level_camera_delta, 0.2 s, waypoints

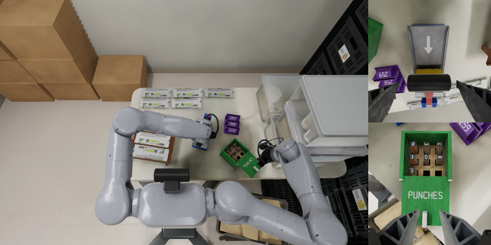R 401 1033 348, -20 95 22, 73 0 68, 24. L 109 995 483, 13 90 41, -96 1 29, 74. Camera 1212, 0 88 48, 100 -1 0

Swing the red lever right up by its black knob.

R501501499500499500501 L501514506500500501501
